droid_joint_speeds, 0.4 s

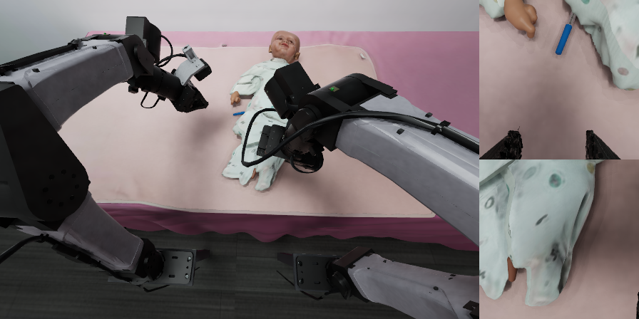R joints 31 85 67 -60 4 43, 263 -87 134, 21 5 -98, -22 -97 -10, 86. L joints -1 108 85 -45 31 44, 429 136 133, 30 -53 -79, -80 -59 9, 37. Camera 56 6 561, 41 3 -91, 4 -100 -1

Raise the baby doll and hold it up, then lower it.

[0.04, 0.08, -0.10, 0.17, -0.01, 0.08, 0.09, -0.06, 0.57, 0.30, 0.09, 0.23, 0.36, 0.63]
